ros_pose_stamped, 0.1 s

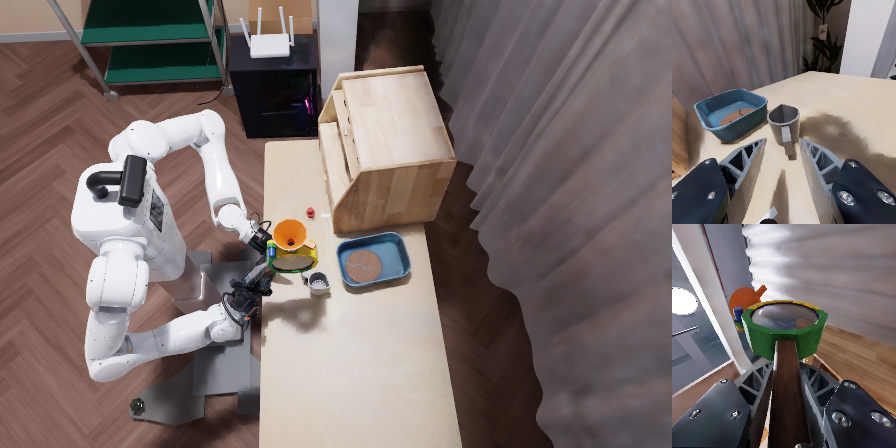R 327 -101 251, 66 42 62, 68 1 -73, 24. L 385 -31 92, 75 -55 -37, -63 -77 -12, 37. Camera 472 -586 1431, 5 46 -89, 100 -9 1
right_pose: {position: {x: 0.3270, y: -0.1010, z: 0.2509}, orientation: {x: -0.415, y: 0.136, z: -0.569, w: 0.696}}
right_gripper: {position: 0.0239}
left_pose: {position: {x: 0.3847, y: -0.0307, z: 0.0924}, orientation: {x: 0.769, y: -0.308, z: 0.542, w: 0.140}}
left_gripper: {position: 0.0370}

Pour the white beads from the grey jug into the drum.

right_pose: {position: {x: 0.3270, y: -0.1009, z: 0.2508}, orientation: {x: -0.415, y: 0.136, z: -0.569, w: 0.697}}
right_gripper: {position: 0.0000}
left_pose: {position: {x: 0.3828, y: -0.0378, z: 0.0587}, orientation: {x: 0.796, y: -0.229, z: 0.541, w: 0.150}}
left_gripper: {position: 0.0381}
